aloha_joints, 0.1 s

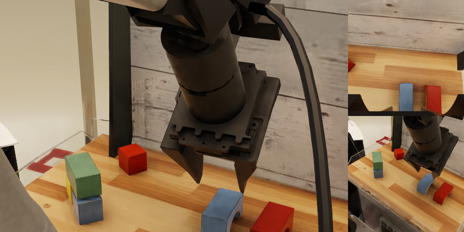R joints -11 70 41 -26 -9 -13, 276 -37 73, 58 4 -81, 9 -100 1, 47. Camera -205 -241 390, 80 43 -42, 48 -88 0
[-0.189, 1.226, 0.722, -0.461, -0.152, -0.231, 0.64]

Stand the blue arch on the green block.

[-0.189, 1.229, 0.695, -0.441, -0.154, -0.231, 0.65]
